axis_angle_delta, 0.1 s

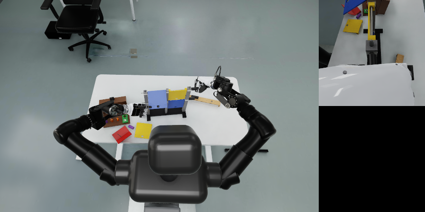R 506 -169 298, -9 65 -75, 99 12 -1, 17, tips -54 118 196, -56 173 188, -64 128 153, -84 130 144, -104 131 134. L 391 96 263, 27 -96 8, 50 7 -86, 2, tips 38 135 189, 46 172 196, 56 130 159, 76 134 150, 96 137 141. Camera -93 30 1190, 47 2 -88, 3 -100 -1

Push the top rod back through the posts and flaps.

right position: -0.1 0.4 0.1; rotation: 0.68 -0.30 0.67 0.5; gripper: 0.0; thumb: 0.0 0.0 0.0; index: 0.0 0.0 0.0
left position: 0.0 0.0 0.0; gripper: 0.0; index: 0.0 0.0 0.0
